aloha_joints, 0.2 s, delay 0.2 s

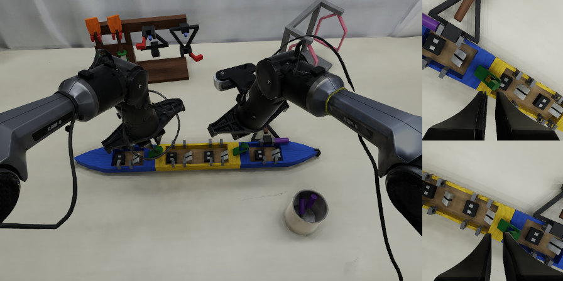R joints 31 112 -84 7 54 2, 367 -67 123, 16 20 -97, 43 -90 -11, 11. L joints -25 111 -79 -1 55 -59, 356 111 108, 11 -7 -99, 51 -85 12, 11. Camera -12 7 713, 52 -2 -85, -2 -100 2
[-0.445, 1.939, -1.383, -0.023, 0.953, -1.025, 0.11, 0.543, 1.949, -1.466, 0.127, 0.937, 0.030, 0.11]

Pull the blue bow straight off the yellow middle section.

[-0.398, 1.950, -1.369, -0.088, 0.929, -1.299, 0.71, 0.590, 2.019, -1.545, 0.163, 0.960, -0.309, 0.71]
